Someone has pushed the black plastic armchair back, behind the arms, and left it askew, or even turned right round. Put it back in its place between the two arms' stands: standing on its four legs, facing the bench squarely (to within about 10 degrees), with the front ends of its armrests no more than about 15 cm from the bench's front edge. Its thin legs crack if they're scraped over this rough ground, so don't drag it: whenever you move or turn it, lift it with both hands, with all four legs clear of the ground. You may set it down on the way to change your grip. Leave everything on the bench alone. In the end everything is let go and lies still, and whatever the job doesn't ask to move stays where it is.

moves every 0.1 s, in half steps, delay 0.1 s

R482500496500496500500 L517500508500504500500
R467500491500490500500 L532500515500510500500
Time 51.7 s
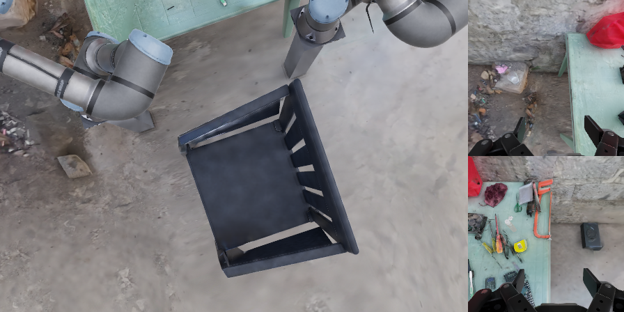C588 R551800473485589543594499534088 L318798394484587546594499535087

R431500477500480500500 L570500527500522500500
R401500465500470500500 L603500536500530500500
R367500441500458500500 L645502539498542500500
R341500421498450500500 L678502538498552500500
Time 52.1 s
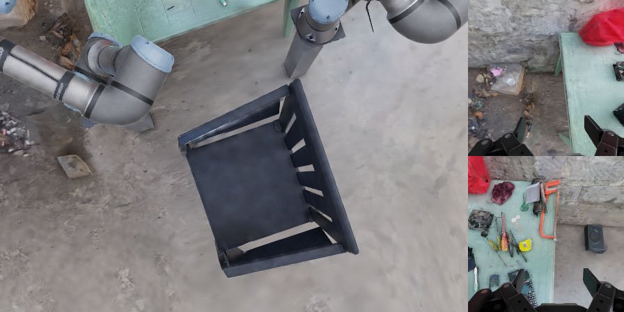C588 R544799471482589542591499541088 L325798397487587547596499528087

R330500396498442500500 L703502525498558500500
R326502377498438500500 L718502514498564500500
R334502356500436500500 L724502493498566500500
R344502342500434500500 L728502475498568500500
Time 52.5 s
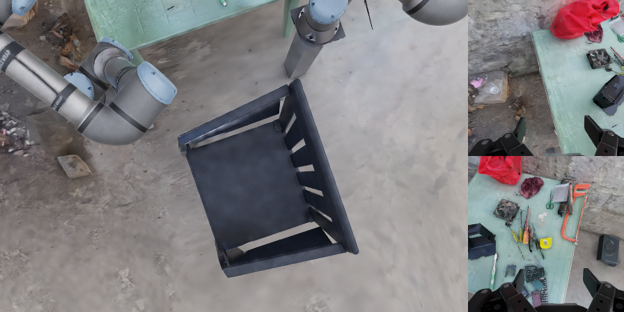C588 R524799460473589536579500561088 L348798400498588548600499506087

R359502327500432500500 L727502453498568500500
R372500315500432500500 L723502433498570502500
R391500303498430498500 L715502411498570502500
R405500294498430498500 L709502395498572502500
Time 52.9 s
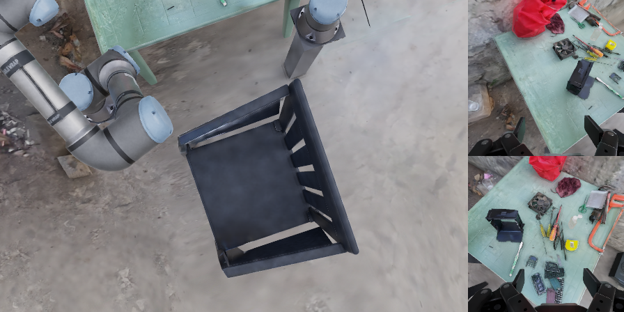C588 R504799437463589526557500582088 L378798395513588545596499474087

R425500286500428498500 L696502376500574502500
R441500281500428498500 L687502362500576500500
R462500277500426500500 L674502345500576500500
R477502274500424500500 L662502334498578500500
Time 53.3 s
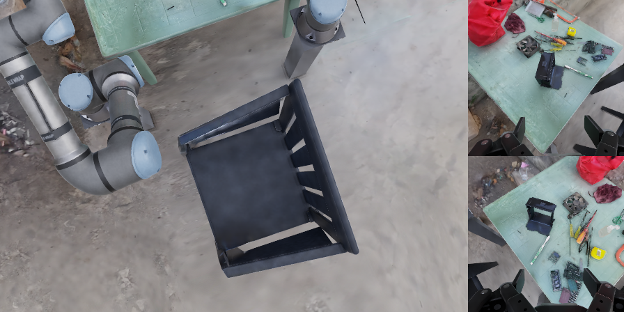C588 R495799411458590513530499596088 L402798380525589539584500446087

R495502274500422500500 L649502321498580502500
R510502273500420500500 L637502310498582502500
R526500274500418498500 L624500302500584502500
R538500275500416498500 L613500295500586502500
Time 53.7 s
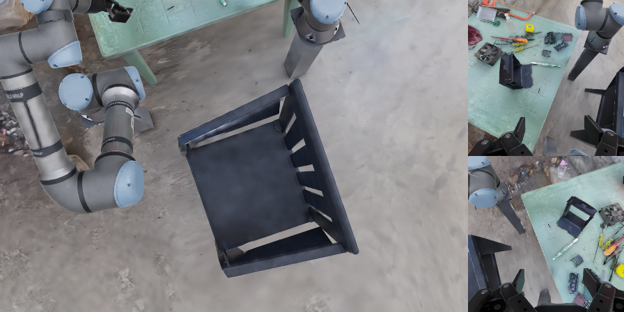C588 R494800384456590499497499600088 L420799359536589527561499421087

R552498276500416498500 L603500289500586502500
R562498278500414498500 L593500285500586502500
R572498280498416500500 L582500280500586502500
R578498281498416500500 L574500279502586502500
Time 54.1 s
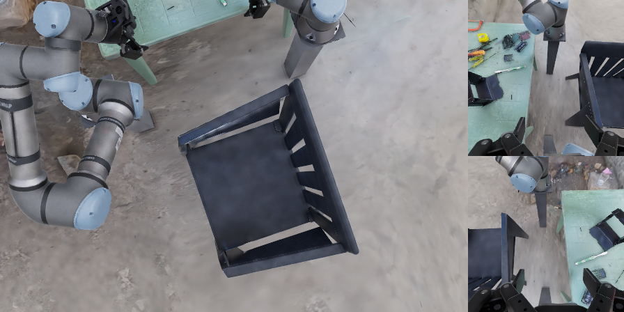C588 R499800357460590484462499593088 L433799334543590512529499404087

R587498285500418500500 L566502277502584502500
R593498285500418498500 L560502276502582502500
R604500291500422498500 L549502271500580502500
R611500295500424498500 L541502270500578502500
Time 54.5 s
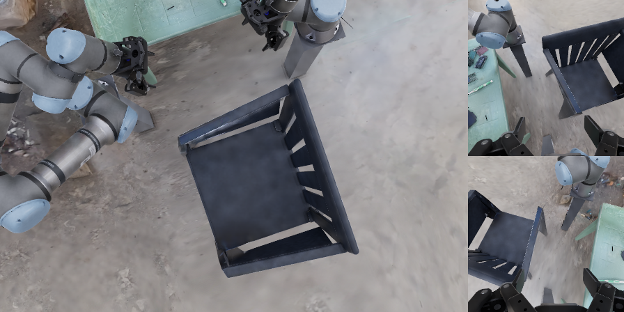C588 R508800334467590473437500577088 L440799311544590499499500400087

R620498301500426500500 L529504269500574502500
R629498309500430500500 L519504269502572502500
R627498329500436500500 L507502287502564502500
R624500349500444500500 L497500303502556500500
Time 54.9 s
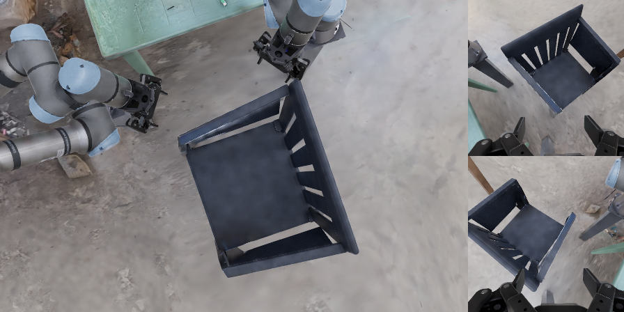C588 R521800310477591464416500554088 L445800284540590486468500405087

R605500383500456500500 L491500341500544500500
R585500410500466500500 L488500375500534500500
R557498443500478500500 L491500416500522500500
R536498465500486500500 L494500450500514500500
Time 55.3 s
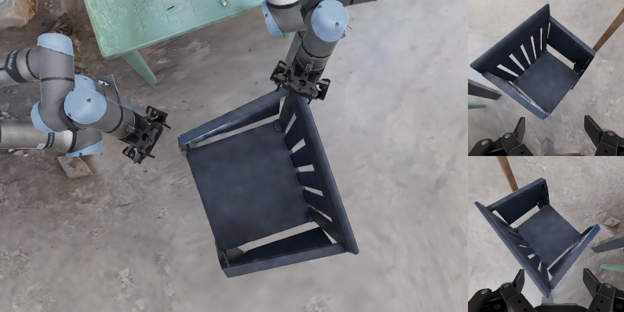C588 R535800294485591461406500535088 L444800262536591478448500414087

R521498480500492500500 L498498473500506500500
R510498490 L499498487
R505498495 L499498494
R503498497
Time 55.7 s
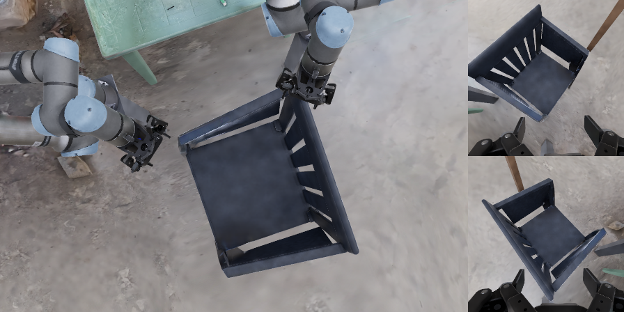C588 R537800292486591460405500533088 L443800259535591477446500416087

hold
hold
hold
hold
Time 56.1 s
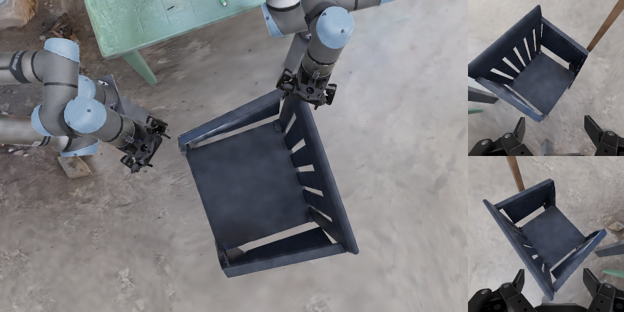C588 R538800291486591460405500532088 L443800258535591477446500416087

hold
R496510501500504500500 L510510490500498502500
R491520502 L519520479502496502500
R481540504502510498500 L538540455501490506500
R472558506502516498500 L557558436502486509500
R459578508502522498500 L579580410502480511500
R453594510502526498500 L597596390503476513500
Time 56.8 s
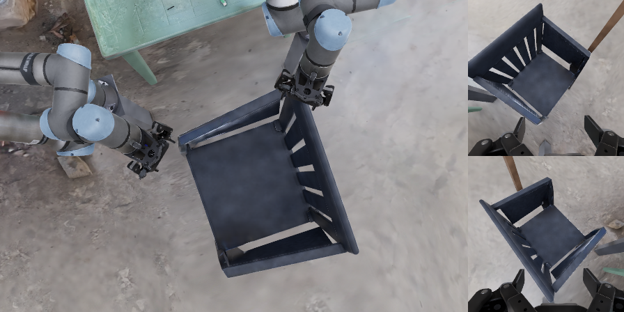C588 R536804291485591461407500536088 L449804253534592479450499414087

R446606511502528498500 L609608374503472515500
R442614512505530497500 L617612364503470515500
R438616513505532497500 L623614357503470515500
R436618513505532497500 L625614355503470515500
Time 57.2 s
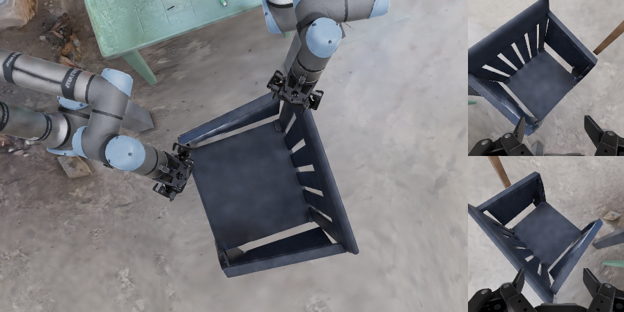C588 R530815292482591464411500545088 L460815240531594483459497409087

R435620515505532497500 L626614353505470515500
R435620515505532497500 L626614351504468517500
R435620515503532497500 L628614352504468517500
R435618515503534497500 L628614352504468517500
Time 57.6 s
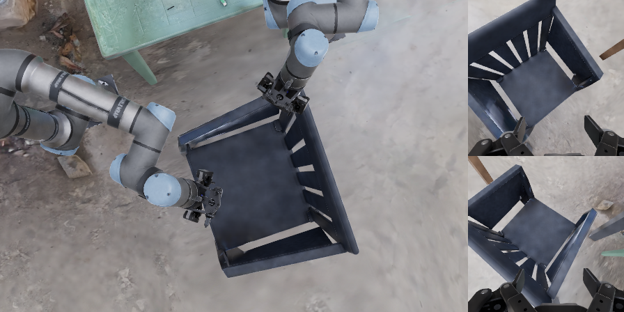C588 R523829294479592468418501557088 L476828223526596489471496404087

R435618515503534497500 L628614352503468517500
R434618514505534497500 L628614352503468517500
R433618516505532497500 L628614353503468517500
R433618516505532497500 L628614353504470517500
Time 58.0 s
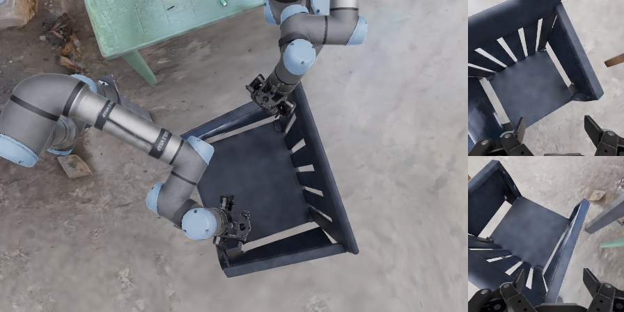C588 R515843295476593472426501567088 L492841205521598493485496401087

R435620517505532497500 L628614353504470517500
R437620515505532497500 L625616355504470517500
R441622516505532497500 L623620357505468515500
R444622515505534497500 L622622359505468515500
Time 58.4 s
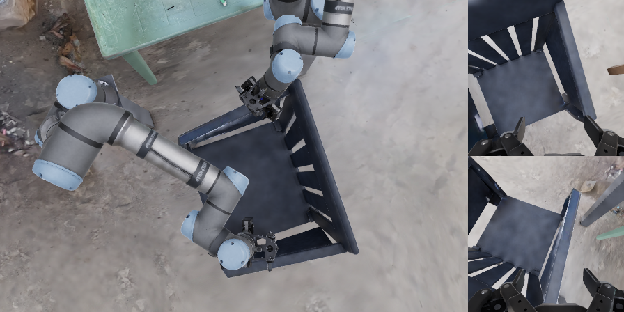C588 R507859296474594478437501577088 L509856185514599497499497400087

R448624515504532499500 L618628362505468515500
R454624515502532498500 L614634367504470517500
R463616512502530498500 L596634386503472515500
R471608510502528498500 L580634405503474515500
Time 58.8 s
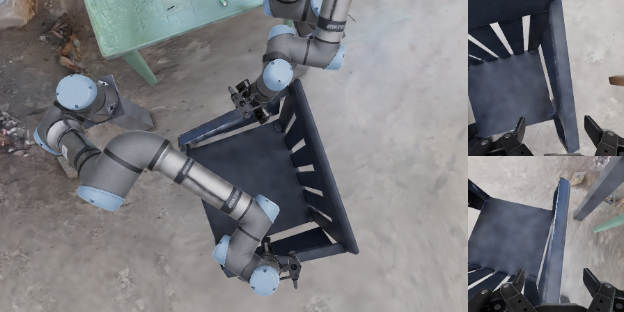C588 R501873297472594483448500585088 L524871169507600500512499401087

R482588508502522498500 L553616434501480513500
R488570508502518498500 L534600456502484509500
R492546507502512498500 L518570475501490506500
R495528505502508498500 L507544485501494504500
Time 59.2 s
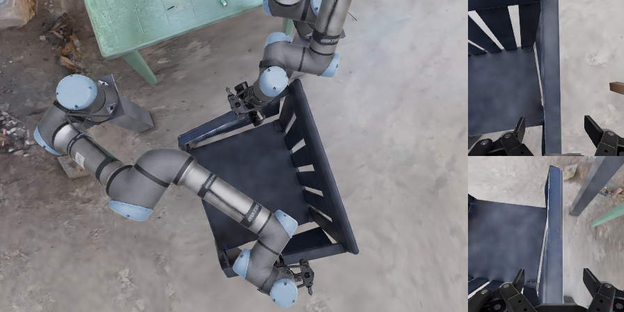C588 R499883298471595486455500589088 L531883161503600501520501402087

R497516505 L502526492
R499508504 L499514496
R499504504 L498508498
R500502502 L498504500
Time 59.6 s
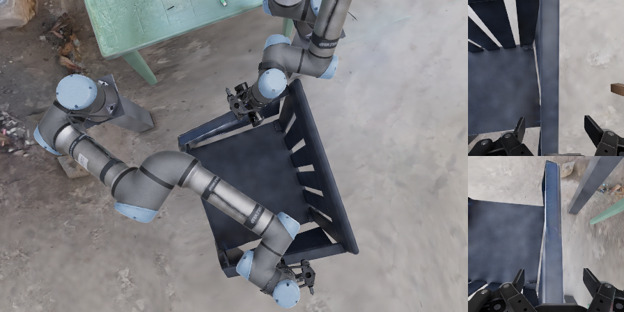C588 R498885298471595487457499590088 L532887160502600502522501402087

hold
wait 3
R497510503 L500508502
R497518505 L497518503
R496538507 L497538505
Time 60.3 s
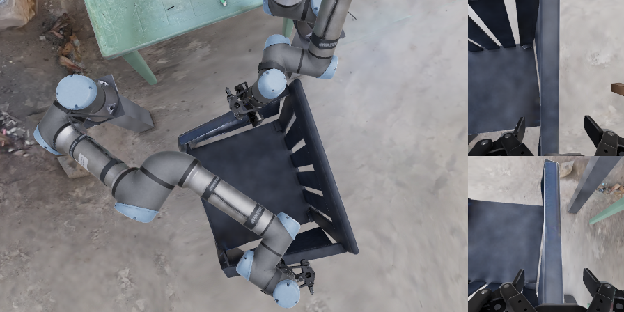C588 R498886299471595488457499590088 L531888160501600502522502402087

R496554507500498502500 L497552505
R497576505 L499570504
R497592503 L502586502
R498594502 L502588502
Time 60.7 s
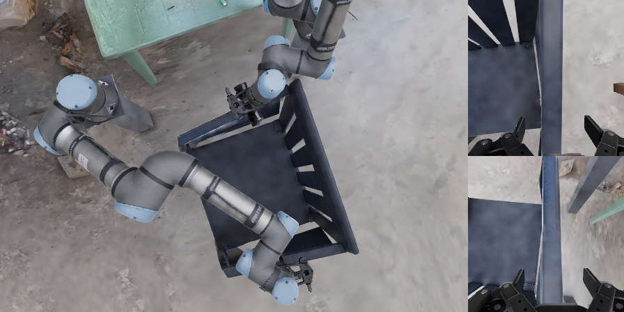C588 R498893299471595487457499590088 L531896161501600502522502402087

R498592502 L502592502
R500576502 L502580502
R500560502 L502564502
R500540500500500502460 L502542502500500502460
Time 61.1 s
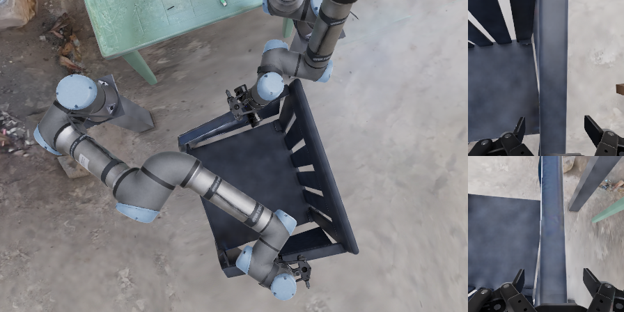C588 R498902300471595487457499590088 L531905161502600502522501402087

R500524500500500502460 L502526502500500502460
R500512500500500500460 L502514502500500502460
R500506498 L503508503
R500502498500500500460 L504502501500500500460
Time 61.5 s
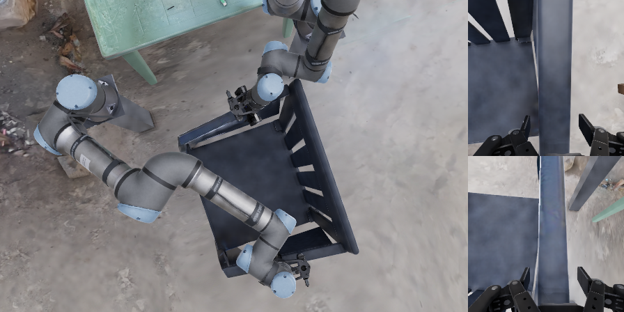C588 R497906300470595487457499590067 L530909161501600502522502402067

R500502498498500500460 L502500502500500500460
R500500498498500500460 L502500500500500500460
R500498498498500500460 L500500500500500500460
R499500504500500500461 L498496500498500500461
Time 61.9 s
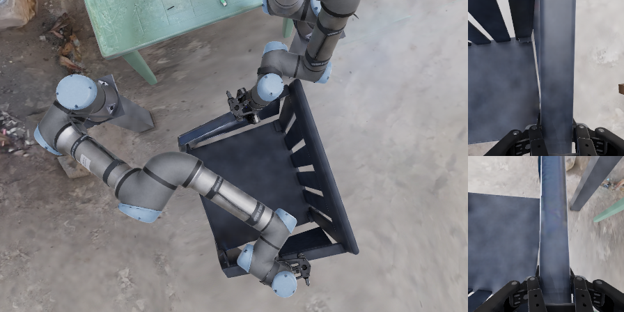C588 R498907299471595487457499590040 L531909161500600502522502402039

R499500504500500500461 L498496500500500498461
R499500504502500500461 L498496500500500498461
L498496500
L498496500
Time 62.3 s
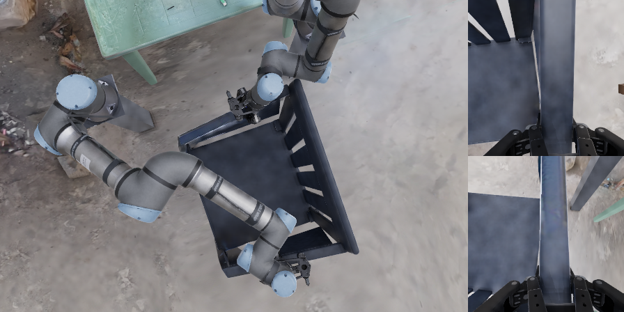C588 R498907299471595486457500590040 L531909161501600502522502402039

hold
L498496500
R498492502 L498488500
R498484502 L498480498
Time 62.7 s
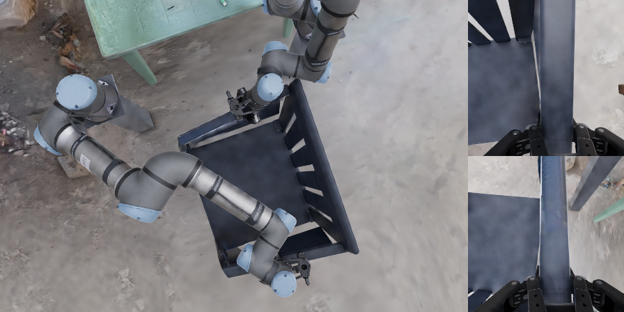C588 R498907299471595487457499590040 L531909161501600502522502402039

R498466502 L498462498
R498450500 L499444496
R498436498 L501428494
R499430496 L501418494
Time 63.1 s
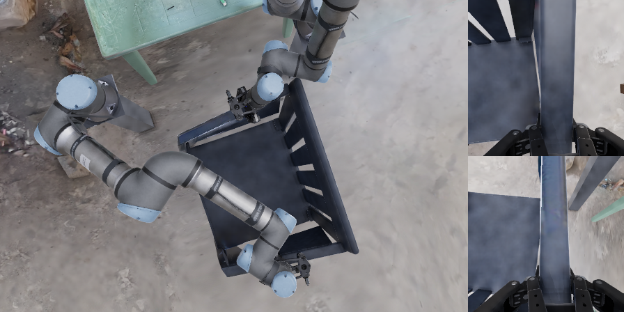C588 R498904300471595488457498590040 L530908162500600503522503403039

R500436498 L501426494
R500446498 L501434494
R500462498 L503450495
R500476498 L503464495
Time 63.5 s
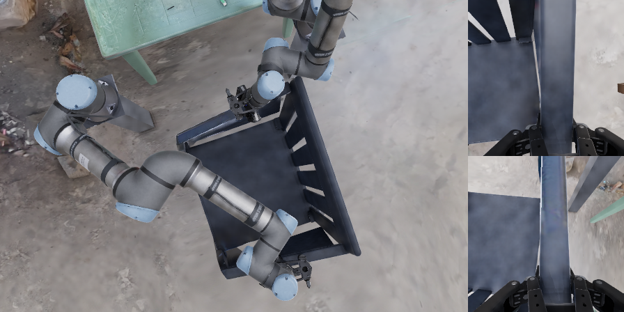C588 R498896300471595488457498590040 L530900162500600503522503403039

R498486498 L503472495
R498492498 L503478495
R498494498 L503480495
R498494498 L501482494
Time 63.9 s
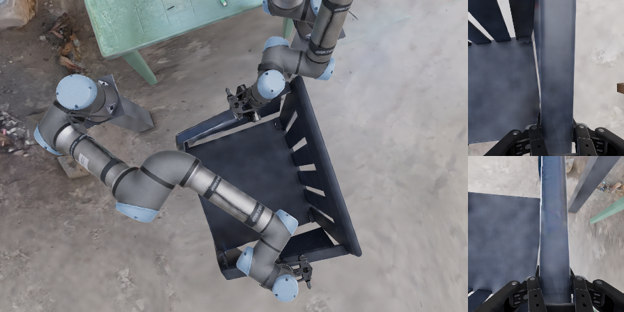C588 R498895300471595488457499590040 L530898162500600503522503403039

R500496498 L501484494
L501488496
L501492496
hold
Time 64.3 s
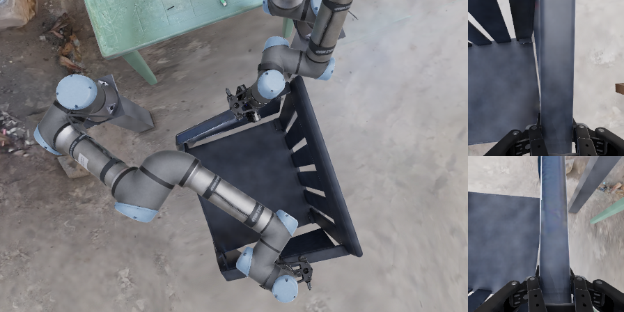C588 R497894300471595487457499590040 L530897162501600503522502403039

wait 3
L498504500
L498504500
L498504500
L498506500
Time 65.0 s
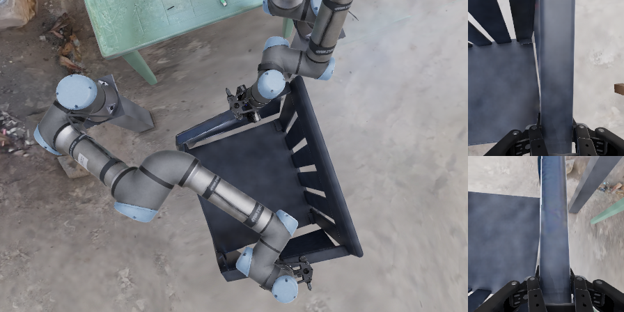C588 R498894299471595487457499590040 L531895161502600502522502403039

L498508500
L498508500
R507502504500504500490 L490502500500502500490
R513500505500506500490 L480498500500506500490
R527500510500512500490 L464498498500512500490
R536502514500518500490 L449500499500518500490
R551502519500524500490 L430502501500526500490
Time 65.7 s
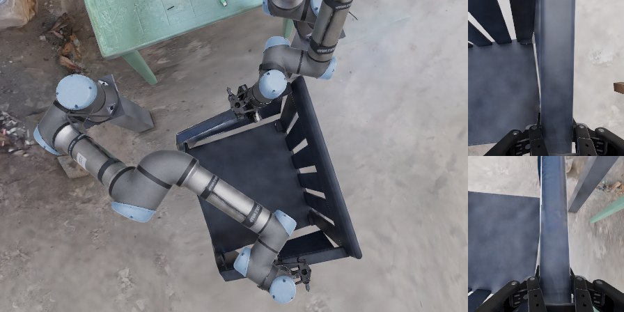C588 R499894300470595488459499591040 L529895161502600502520501402039

R565504522500530500490 L413504504500530502490
R579504525500536500490 L394506510500538502490
R588504527500542500490 L380508515502542502490
R595502524500546500490 L368508525502546502490
